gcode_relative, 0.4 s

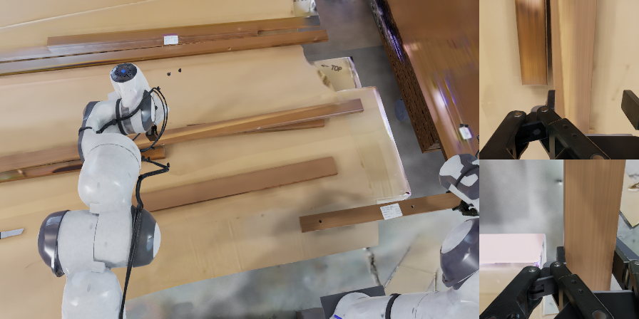R 279 -686 113, 0 0 -100, -100 2 0, 49. L 700 202 87, 0 -3 -100, 100 -1 0, 69. Camera 97 19 1260, 35 -6 -93, -18 -98 0

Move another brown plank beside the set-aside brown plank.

T1 G91 G1 X0.0 Y0.0 Z0.0 A0.0 B0.0 C0.0 S8.7
T2 G91 G1 X-5.1 Y-2.4 Z-10.6 A-0.1 B0.2 C0.0 S70.1
